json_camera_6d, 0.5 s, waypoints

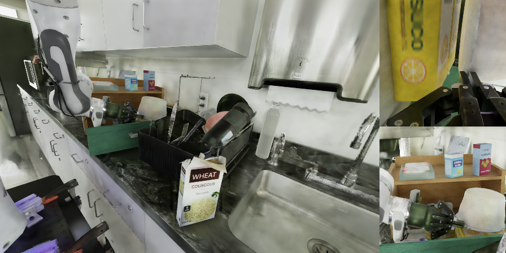R -251 -51 775, 81 15 57, 25 -96 -11, 7. Camera 352, 9 -94 -32
{"arm": {"position": [-0.251, -0.051, 0.775], "rotation": [-0.533, -0.237, 0.812, 0.255, -0.960, -0.113], "gripper": 0.007}}

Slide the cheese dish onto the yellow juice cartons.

{"arm": {"position": [-0.256, -0.034, 0.796], "rotation": [-0.544, -0.251, 0.800, 0.248, -0.960, -0.132], "gripper": 0.000}}
